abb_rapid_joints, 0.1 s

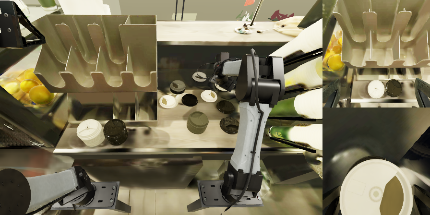R joints -7 132 98 -20 26 31, 552 -394 42, 47 -50 -72, -73 -68 0, 91. L joints 28 69 121 -93 21 17, 207 289 439, 79 0 -61, 1 -100 0, 98. Camera -74 -3 548, 66 -2 -75, -1 -100 1
T_ROB_R: MoveAbsJ [-7.2,132.1,98.1,-20.0,26.1,30.8], vmax, fine, tool0;
T_ROB_R: g_MoveTo 91.3;
T_ROB_L: MoveAbsJ [27.8,68.7,120.7,-92.8,21.5,17.4], vmax, fine, tool0;
T_ROB_L: g_MoveTo 98.2;

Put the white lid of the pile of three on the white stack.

T_ROB_R: MoveAbsJ [-5.8,124.7,90.5,-16.3,24.5,29.2], vmax, fine, tool0;
T_ROB_R: g_MoveTo 84.4;
